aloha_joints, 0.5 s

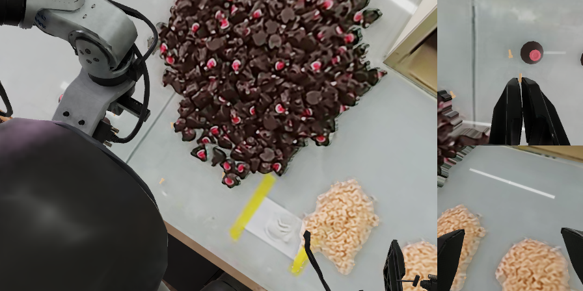R joints -7 -20 -40 -29 -15 52 81, 242 -265 86, 72 35 -59, 40 -91 -5, 82. L joints -83 76 -94 -15 11 -35 -65, 165 156 27, -25 -3 -97, -13 99 0, 3. Camera 120 -48 693, 13 10 -99, 60 -80 0
[-1.450, 1.318, -1.636, -0.255, 0.184, -0.616, -1.140, 0.03, -0.129, -0.355, -0.699, -0.513, -0.267, 0.908, 1.407, 1.00]

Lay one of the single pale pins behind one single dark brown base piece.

[-1.421, 1.304, -1.648, -0.224, 0.219, -0.625, -1.112, 0.00, -0.129, -0.355, -0.699, -0.513, -0.267, 0.908, 1.407, 1.00]
